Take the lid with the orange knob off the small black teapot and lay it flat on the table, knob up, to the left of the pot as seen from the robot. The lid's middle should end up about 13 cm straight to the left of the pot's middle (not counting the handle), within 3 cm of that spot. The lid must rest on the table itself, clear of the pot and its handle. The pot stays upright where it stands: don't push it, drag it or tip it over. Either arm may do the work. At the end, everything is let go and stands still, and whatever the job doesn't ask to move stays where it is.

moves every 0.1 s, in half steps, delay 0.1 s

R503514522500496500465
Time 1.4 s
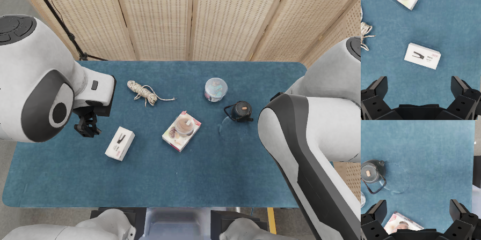C569 R568637297502600500494500400085e560551180 L445635305500600501493501400085e435552186

R505526546500494500465
R507540564500494500469
R509540563500496500478
R507536560500496502487
R504522538
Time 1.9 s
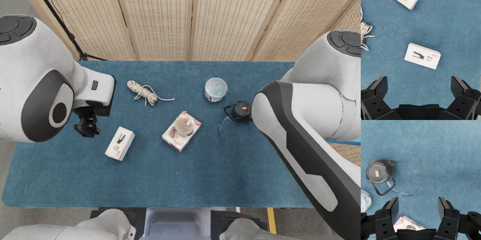C569 R570645309502600500498500400052e562546194 L445635305500600501493501400085e435552186

R505526540500496500500
R503534546
R507548560500496500500
R507534543
R506528538500496500500
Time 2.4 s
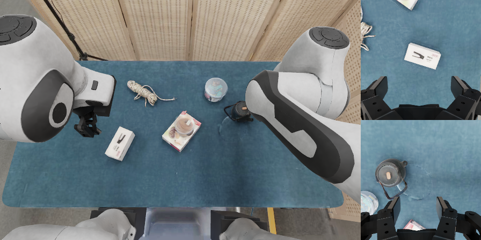C569 R571655320501600500501500400050e563544211 L445635305500600501493501400085e435552186

R504534538500494500500
R506556552
R505542540
R504532532502496502500
R503538530502494502500
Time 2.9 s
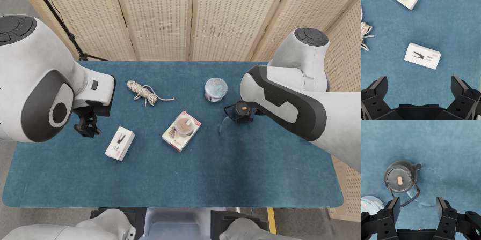C569 R572664330501600500504500400050e564545227 L445635305500600501493501400085e435552186

R505558540
R504548534498498500500
R501530522500496500500
R499522512
R501532512
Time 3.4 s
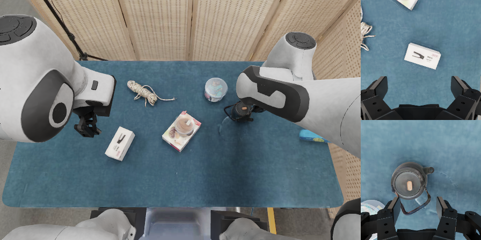C569 R573675337501600500508500400050e565547238 L445635305500600501493501400085e435552186

R502532514500498502500
R501520512
R501514510
R501514508
R501516508
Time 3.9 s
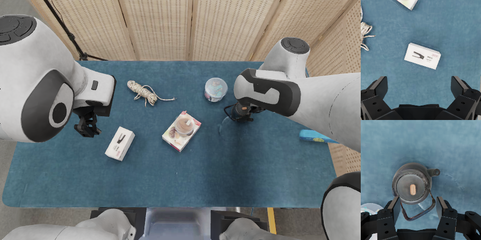C569 R573681339500600500508500400050e565549244 L445635305500600501493501400085e435552186

R501514508500498500500
R501514508
R501510506
R500504504
hold
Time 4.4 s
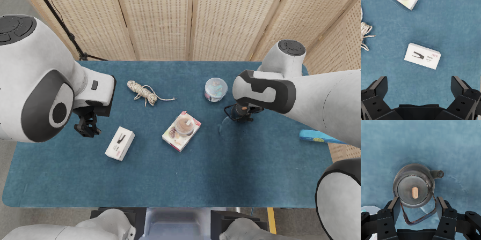C569 R573684340500600500509500400050e565550247 L445635305500600501493501400085e435552186

hold
hold
hold
R498518504500498500478
R499532506500496500478
R499530508500498500482
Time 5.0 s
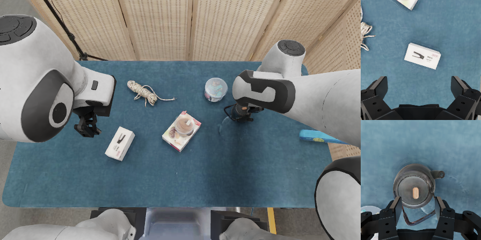C569 R573685340500600500510500401041e565551248 L445635305500600501493501400085e435552186

R499524506502500500491
R498516504
R498524502500498500500
R498522502
R501514506
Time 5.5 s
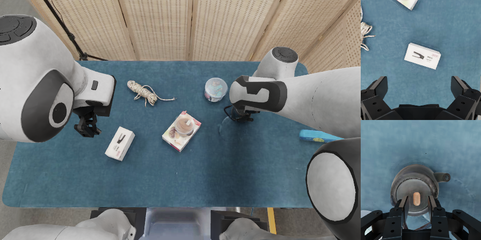C569 R573692341500600500512500401028e566553253 L445635305500600501493501400085e435552186

R500512504
R500516502
R500516502
R500510502
R500504502
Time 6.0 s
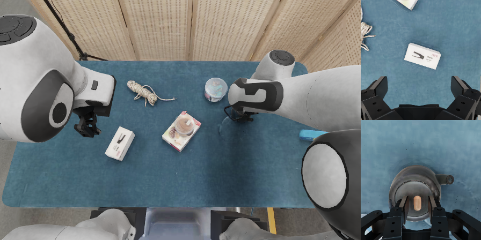C569 R573695341500600500512500401028e566555255 L445635305500600501493501400085e435552186

hold
hold
R500502502500500500472
R500502502500500500472
R500502502500500500476
R500500500500500500485
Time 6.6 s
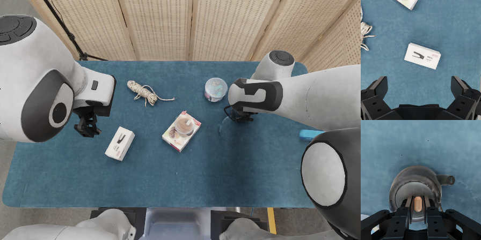C569 R573696342500600500512500401010e566555255 L445635305500600501493501400085e435552186

R500500500500500500490
R500500500500500500490
R500486500500500500490
R500472500
R500460498
R500460496
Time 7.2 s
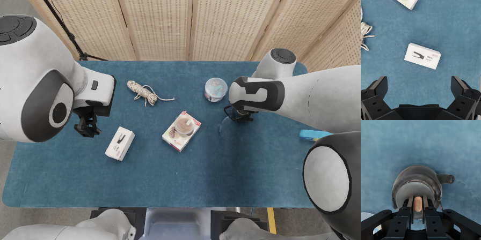C569 R573691342500600500512500401010e566554253 L445635305500600501493501400085e435552186

R488468497
R473472497
R449480498
R433486498
R449494498
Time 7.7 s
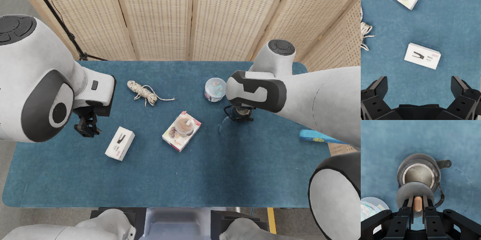C569 R566685342500600500512500401010e564551249 L445635305500600501493501400085e435552186

R453500497
R449502498
R439504499
R440514501
R446522504
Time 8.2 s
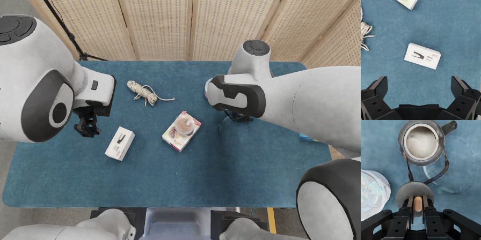C569 R550686342500600500512500401010e560552250 L445635305500600501493501400085e435552186

R464518502
R474524501
R484532502
R484552502
R486554502
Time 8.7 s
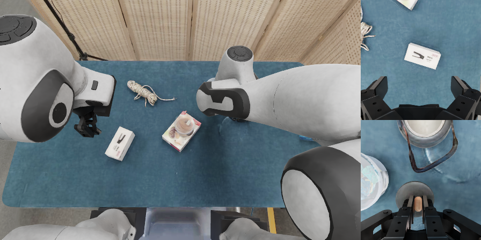C569 R542694342500600499512499401010e558555255 L445635305500600501493501400085e435552186

R500538504
R502526504
R500522502
R500522500
R500518502
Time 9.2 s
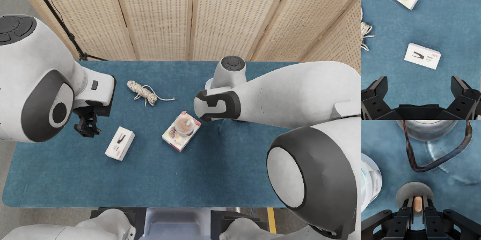C569 R541703342500600499512499401010e557559261 L445635305500600501493501400085e435552186

R502514502
R502512502
R500512502
R500512502
R500510502
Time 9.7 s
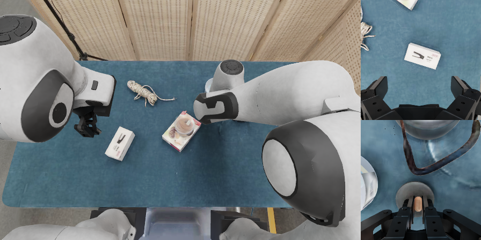C569 R540707342500600499512499401010e557561264 L445635305500600501493501400085e435552186

R502506502
hold
hold
hold
R502500500502500500520
R500500500500500500520
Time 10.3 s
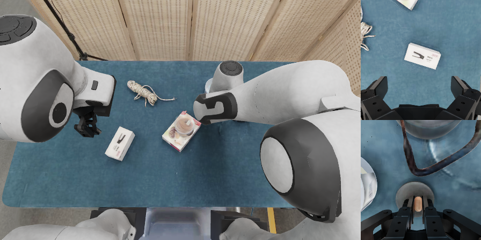C569 R541708342500600500512500401011e556562265 L445635305500600501493501400085e435552186

R500500500500500500519
R500498500500500500510
R500480500
R500464498
R500432496
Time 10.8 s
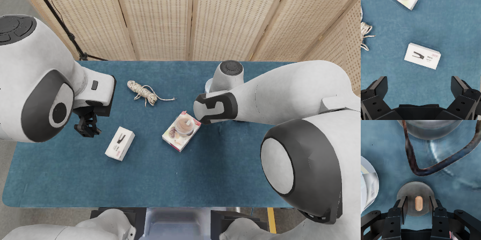C569 R541705342500600500512500401030e557560262 L445635305500600501493501400085e435552186

R500414496
R500412496
R502420496
R500450496
R498466496
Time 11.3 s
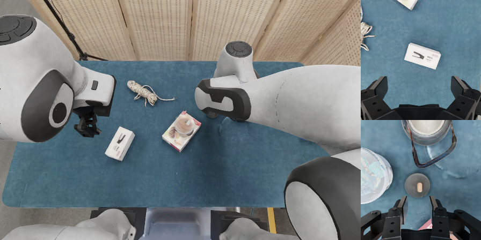C569 R541686342500600501512500401030e558552251 L445635305500600501493501400085e435552186

R498488498
R500496498
hold
hold
hold
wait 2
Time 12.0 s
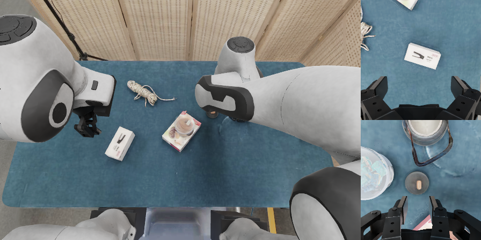C569 R541683342500600500512500401030e558551248 L445635305500600501493501400085e435552186

hold
hold
hold
hold
hold
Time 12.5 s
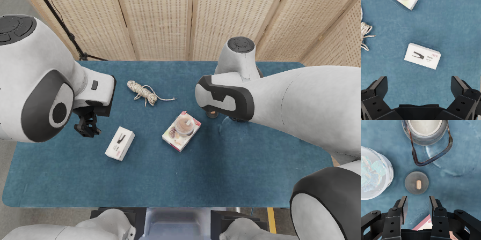C569 R541683342500600500512500401030e558551248 L445635305500600501493501400085e435552186

hold
hold
hold
hold
hold
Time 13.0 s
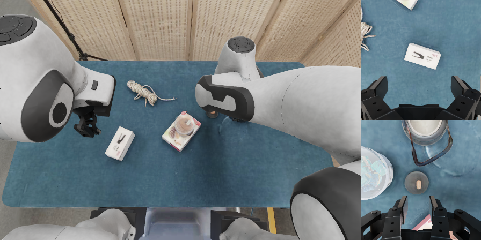C569 R541683342500600500512500401030e558551248 L445635305500600501493501400085e435552186

done
